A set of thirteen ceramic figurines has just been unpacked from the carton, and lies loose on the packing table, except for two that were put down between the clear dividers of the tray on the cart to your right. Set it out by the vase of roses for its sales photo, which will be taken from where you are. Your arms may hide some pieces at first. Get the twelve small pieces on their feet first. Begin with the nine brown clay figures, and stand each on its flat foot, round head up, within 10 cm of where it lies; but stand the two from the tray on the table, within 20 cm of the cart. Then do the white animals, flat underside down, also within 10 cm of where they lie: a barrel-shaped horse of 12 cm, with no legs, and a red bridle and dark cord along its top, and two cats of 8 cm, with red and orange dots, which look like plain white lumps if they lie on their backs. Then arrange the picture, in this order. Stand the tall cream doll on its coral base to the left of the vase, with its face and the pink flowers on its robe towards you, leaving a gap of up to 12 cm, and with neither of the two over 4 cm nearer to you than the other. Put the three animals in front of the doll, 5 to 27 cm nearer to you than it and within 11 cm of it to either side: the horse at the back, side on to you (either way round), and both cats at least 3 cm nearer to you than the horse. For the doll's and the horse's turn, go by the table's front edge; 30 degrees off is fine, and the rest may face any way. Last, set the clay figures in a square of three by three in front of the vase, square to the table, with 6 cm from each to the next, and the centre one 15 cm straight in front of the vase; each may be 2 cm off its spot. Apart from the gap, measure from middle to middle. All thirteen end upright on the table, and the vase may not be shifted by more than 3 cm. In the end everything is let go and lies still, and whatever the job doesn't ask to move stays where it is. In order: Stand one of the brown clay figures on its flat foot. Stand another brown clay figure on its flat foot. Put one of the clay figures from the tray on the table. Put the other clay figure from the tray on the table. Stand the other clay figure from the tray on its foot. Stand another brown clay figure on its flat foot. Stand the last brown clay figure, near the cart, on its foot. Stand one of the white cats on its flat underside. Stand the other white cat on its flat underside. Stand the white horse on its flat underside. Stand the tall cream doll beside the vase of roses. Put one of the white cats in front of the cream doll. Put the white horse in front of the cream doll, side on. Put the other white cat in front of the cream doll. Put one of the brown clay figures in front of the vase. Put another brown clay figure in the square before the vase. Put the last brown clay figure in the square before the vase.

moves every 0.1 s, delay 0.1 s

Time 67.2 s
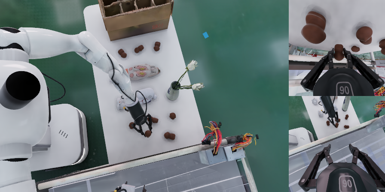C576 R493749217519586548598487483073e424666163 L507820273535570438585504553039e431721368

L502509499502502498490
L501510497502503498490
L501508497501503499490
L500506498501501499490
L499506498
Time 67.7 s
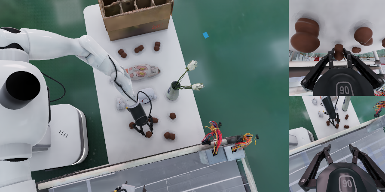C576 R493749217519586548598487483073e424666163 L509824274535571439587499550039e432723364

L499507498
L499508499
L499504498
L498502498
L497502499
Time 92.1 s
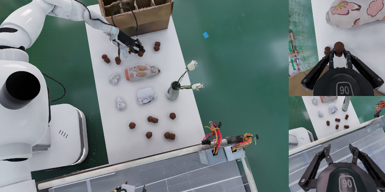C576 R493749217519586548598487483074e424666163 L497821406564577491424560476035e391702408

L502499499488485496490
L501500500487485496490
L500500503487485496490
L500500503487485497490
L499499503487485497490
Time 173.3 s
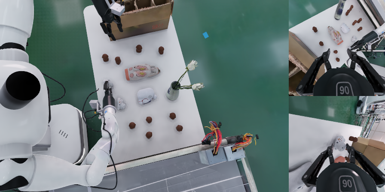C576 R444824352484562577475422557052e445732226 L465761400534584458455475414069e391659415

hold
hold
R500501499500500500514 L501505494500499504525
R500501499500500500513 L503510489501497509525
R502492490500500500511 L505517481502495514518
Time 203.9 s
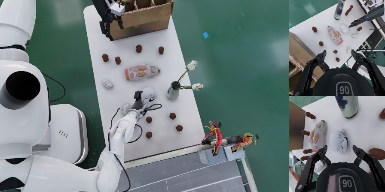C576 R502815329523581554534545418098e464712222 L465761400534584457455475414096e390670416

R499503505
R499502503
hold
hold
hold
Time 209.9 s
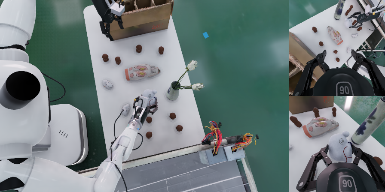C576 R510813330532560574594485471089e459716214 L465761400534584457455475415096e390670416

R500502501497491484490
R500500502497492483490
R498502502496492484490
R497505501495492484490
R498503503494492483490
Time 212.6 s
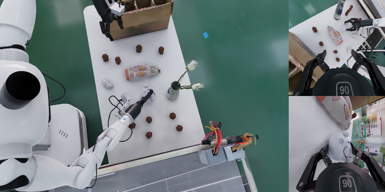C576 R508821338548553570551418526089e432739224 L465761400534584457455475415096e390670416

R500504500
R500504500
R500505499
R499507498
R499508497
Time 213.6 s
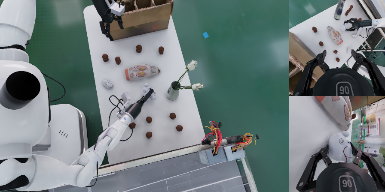C576 R509822340548551571550417526089e432739226 L465761400534584457455475415096e390670416

R500501499500500500514 L502504497502503500500
R500501499500500500507 L504508495504507499500
R499501498500500500506 L507514492507513497500
R498501496 L508518491508516497500
R496501493 L509519489508517497500
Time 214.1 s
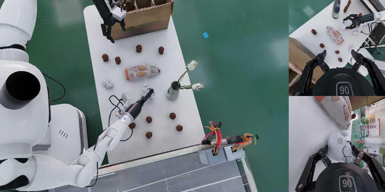C576 R509821339548551571550417526095e432739225 L468766397530586460440484421096e393671416

R495500492 L509520489508517497500
R494501489 L508520490508518497500
R493501488 L508519490508518497500
R491497484 L509517490508517497500
R488493481 L508517490508517497500
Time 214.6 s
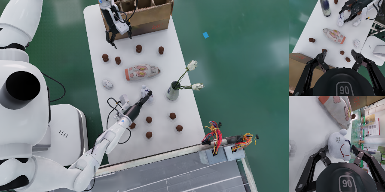C576 R506820335548551571550417525095e432737219 L473775392524590464418499443096e401673414

R493489474498499506500 L508516491507518498500
R498488469498497512500 L507515491507518498500e521498494
R513485465496499513500 L507514491507518499500e521497494
R522487462495501513500 L508513491507518499500
R522485467495503512500 L509512492507518498500
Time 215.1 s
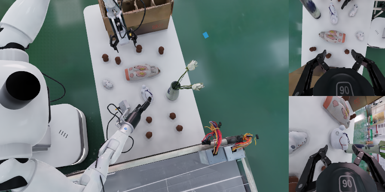C576 R505813323535562570564429529095e445724205 L477782388516594469404508473096e411673411

R524484466494505511500e532459488 L508513493507518498500
R519483470494505511500e523466492 L508513492507518498500
R515485470494506512500 L508513492507518499500
R513483470494505510500 L507513492507518499500
R510482470494505509500 L508513493507518498500
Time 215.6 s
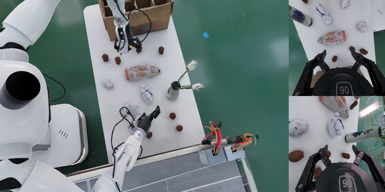C576 R514805307528575560579446530095e460704201 L481789385510597477401512506096e420675407

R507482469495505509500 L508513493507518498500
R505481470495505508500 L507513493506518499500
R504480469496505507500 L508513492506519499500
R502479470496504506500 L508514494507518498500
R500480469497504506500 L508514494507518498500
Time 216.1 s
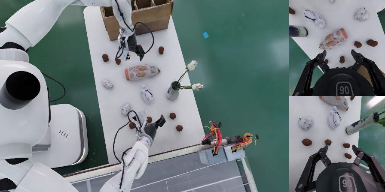C576 R516796293521583552587460528095e464691197 L485795381508599486409513540096e428677402

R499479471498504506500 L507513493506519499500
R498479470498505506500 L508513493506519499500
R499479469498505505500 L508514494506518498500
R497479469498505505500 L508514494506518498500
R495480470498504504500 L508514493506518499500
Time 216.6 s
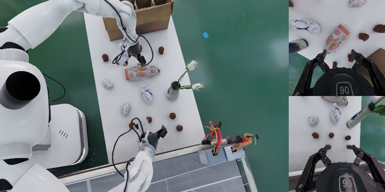C576 R514785278517587547593470523095e462682190 L489801379507600494428509569096e434680397

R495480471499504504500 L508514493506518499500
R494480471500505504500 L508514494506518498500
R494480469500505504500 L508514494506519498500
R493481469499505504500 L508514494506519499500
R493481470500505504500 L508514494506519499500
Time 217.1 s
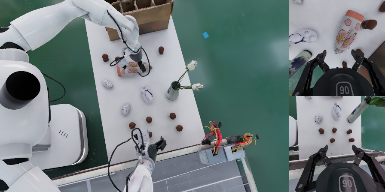C576 R511775264514588545596477517095e457676183 L494808376509600502456502590096e439683391

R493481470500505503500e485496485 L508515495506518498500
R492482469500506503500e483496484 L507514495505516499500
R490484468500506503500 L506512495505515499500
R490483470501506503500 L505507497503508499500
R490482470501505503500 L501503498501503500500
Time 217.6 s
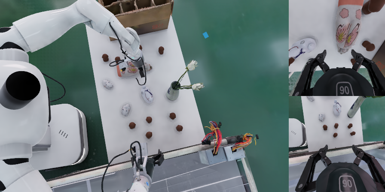C576 R506766249513589544598482508095e449672176 L497814374513599508480495598096e442686387

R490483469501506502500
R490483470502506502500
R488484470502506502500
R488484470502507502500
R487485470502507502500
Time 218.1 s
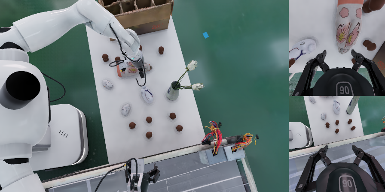C576 R501758235514588545599485498095e440670170 L497814374513599508480495598096e442686387

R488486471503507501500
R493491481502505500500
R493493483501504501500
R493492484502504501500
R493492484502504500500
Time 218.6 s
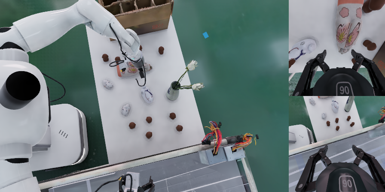C576 R496753224516587546599487490095e432669166 L498814374513599508480495598096e442686387

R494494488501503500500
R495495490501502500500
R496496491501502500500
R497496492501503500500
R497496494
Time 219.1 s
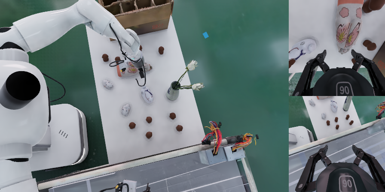C576 R494750219518586547598487486095e427669164 L498814374513599508480495598096e442686387

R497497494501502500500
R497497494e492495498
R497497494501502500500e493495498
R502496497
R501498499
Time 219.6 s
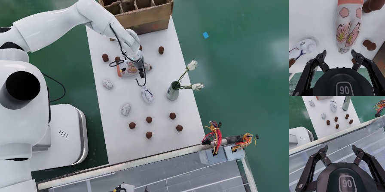C576 R493749217520586547598487484095e425668163 L497814374513599508480495598096e443686386

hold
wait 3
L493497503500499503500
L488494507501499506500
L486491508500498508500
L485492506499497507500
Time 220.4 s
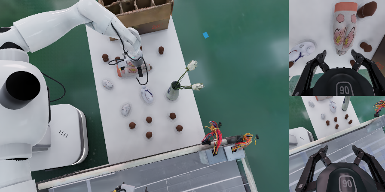C576 R493749217520586548598487483095e424668163 L492812376505600509480493598096e444685385

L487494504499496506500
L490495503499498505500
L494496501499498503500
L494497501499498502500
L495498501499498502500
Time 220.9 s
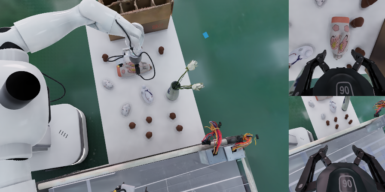C576 R493749217520586548598487483095e424668163 L486811378496600507477492597096e446684383

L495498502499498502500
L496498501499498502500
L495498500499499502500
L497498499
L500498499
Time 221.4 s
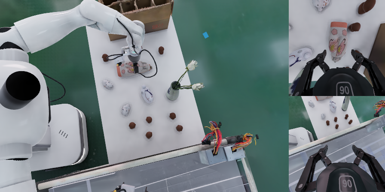C576 R493749217520586548598487483095e424668163 L483810379492599506475492597096e446684382

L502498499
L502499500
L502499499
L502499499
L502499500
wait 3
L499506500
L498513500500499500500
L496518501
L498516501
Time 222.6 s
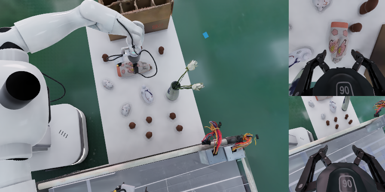C576 R493749217520586548598487483095e424668163 L483814379492600506474493596096e446686382

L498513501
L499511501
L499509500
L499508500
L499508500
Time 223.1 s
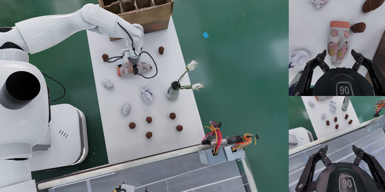C576 R493749217520586548598487483095e424668163 L482819380492600506474493596096e446689381

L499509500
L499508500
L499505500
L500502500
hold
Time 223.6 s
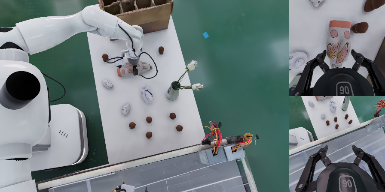C576 R493749217520586548598487483095e424668163 L482821380492600506474492596096e446691380

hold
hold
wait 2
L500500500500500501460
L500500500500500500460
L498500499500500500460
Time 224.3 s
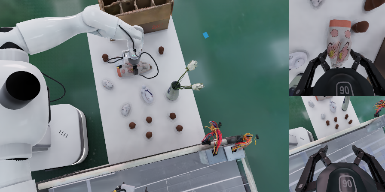C576 R493749217520586548598487483095e424668163 L482822380492600506474492596088e446691379

L499500500500500500460
L499500501500500501460
L499496501
L499492501
L501486501
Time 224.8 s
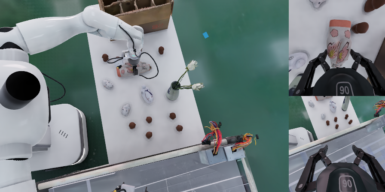C576 R493749217520586548598487483095e424668163 L481821379491599505474492596089e446691379

L502482501
L501488501
L500495501
hold
hold
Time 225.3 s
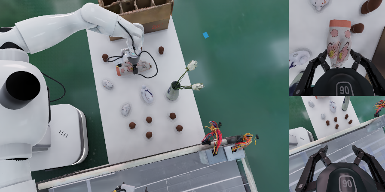C576 R493749217520586548598487483095e424668163 L482817379491599505474492596089e446688381

hold
hold
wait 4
L503497500496500497490
L506494499493499495490
L516490500490499490490
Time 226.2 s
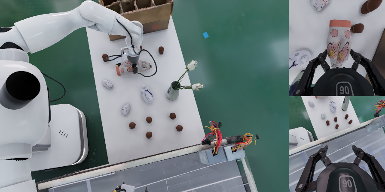C576 R493749217520586548598487483095e424668163 L482815380494600501474497596089e441687387

L524488498487501486490
L526488502488501484490
L526488505490501483490
L528488504492501481490
L530488506492500481490
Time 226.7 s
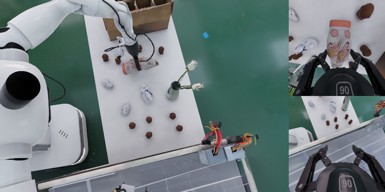C576 R493749217520586548598487483095e424668163 L494810381522596483480521596089e424687402

L529488506494500481490
L531486506495498480490
L530486503497498480490
L531486504497496480490
L531487502499496480490
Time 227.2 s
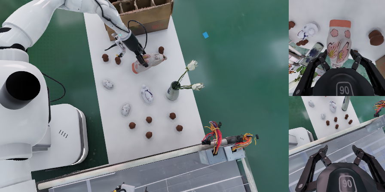C576 R493749217520586548598487483095e424668163 L507805384552582477490533594089e406692409

L531487502500494480490
L531487499502494480490
L530488500503493480490
L529489496506494481490
L526491492507494482490
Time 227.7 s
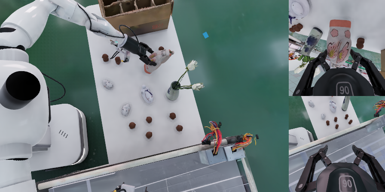C576 R493749217520586548598487483095e424668163 L521801383578561486494530595088e399701406

L525492495506491483490
L523493494508492483490
L518496492509493484490
L517495491509493484490
L515494492511492484490
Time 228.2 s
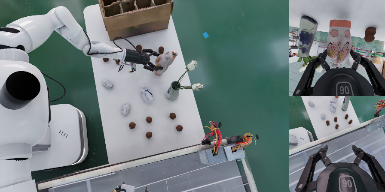C576 R493749217520586548598487483095e424668163 L530800380592538504488518598088e403718393

L512495491511490485490
L506501492508493490490
L503503495505496494490
L502503502504497496490
L501502500503497497490
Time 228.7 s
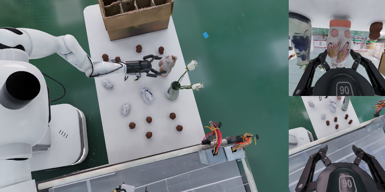C576 R493749217520586548598487483095e424668163 L533802377596523518480508598088e406734371

L501502498503498497490
L501501499502499498490
L501502499
L501502500
hold
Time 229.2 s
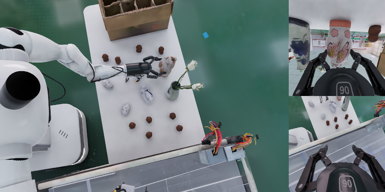C576 R493749217520586548598487483095e424668163 L534805377596521520478506597088e408737363

hold
hold
hold
L499501499
L499502499
L499504499
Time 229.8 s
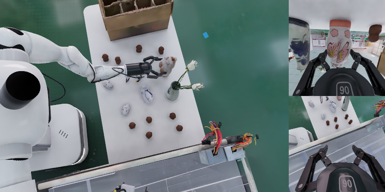C576 R493749217520586548598487483095e424668163 L534805377596521520478506597088e408737360

L500505500e503503485
L499506499
L499508499
L500500500500500500490
L500500500
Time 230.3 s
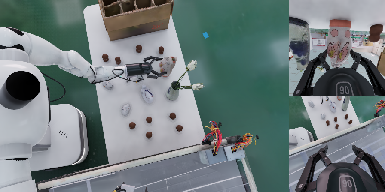C576 R493749217520586548598487483095e424668163 L534805377596519520478505598088e409738356

L499501502
L499501503
L499501503
L499501503500499500514e501501495
L499501503500499500510e501501495
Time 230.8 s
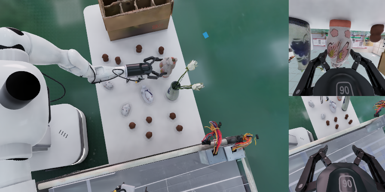C576 R493749217520586548598487483095e424668163 L534805377596520520478506597088e409738357

L500501501500500500509
hold
hold
hold
hold
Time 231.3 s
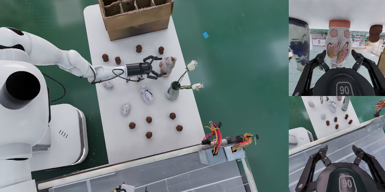C576 R493749217520586548598487483095e424668163 L534805377596520520478506597097e408738358

L493498499
L485497497
L475497500497499500500
L471496499496500500500
L476500501490502503500
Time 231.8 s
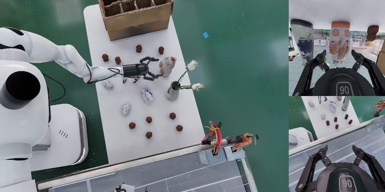C576 R493749217520586548598487483095e424668163 L526804374596520518480508598097e403736367

L483506503485504505500
L487510507484504507500
L487513503486505509500
L488513502486504511500
L487514503486503512500
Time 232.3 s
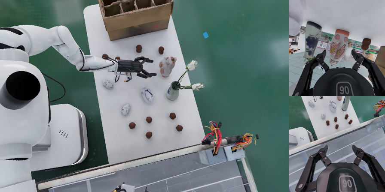C576 R493749217520586548598487483095e424668163 L519809374593536504484532593097e397726386

L487513503486502512500
L485514502486501513500
L485512501487500514500
L484511501488500514500
L482510500487499514500
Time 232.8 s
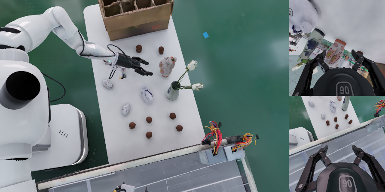C576 R493749217520586548598487483095e424668163 L512815374582556491475550583097e398712400

L480509499488499515500
L478507497489498515500
L477505497489497515500
L474505496489497516500
L473503496490497516500
